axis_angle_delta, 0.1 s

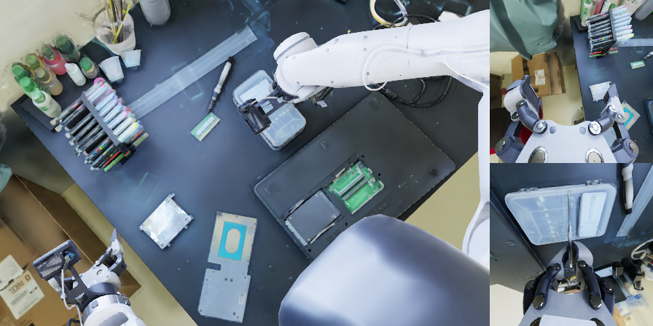R 464 -278 87, 15 -2 -99, 98 -12 15, 6. L 457 241 217, 80 -12 -59, -14 -99 1, 121. Camera 221 56 1264, 15 -14 -98, -67 -74 0

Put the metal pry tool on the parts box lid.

right position: -3.6 3.2 -0.8; rotation: 0.18 0.73 0.66 4.9; gripper: 0.0
